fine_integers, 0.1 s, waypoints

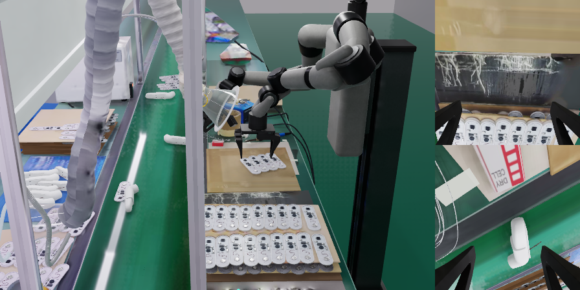R 481 -247 49, 47 12 -88, 37 87 32, 63. L 311 193 137, 2 2 -100, -100 -2 -2, 89. Camera 462 1735 823, -2 -92 -39, -100 2 0
48133,-24662,4915,6235,26063,3172,6286,31072,19346,13697,-22283,21738,39,8923

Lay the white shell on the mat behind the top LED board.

50407,-24156,3754,6277,26030,3192,6270,31072,19346,13697,-22282,21738,39,8923
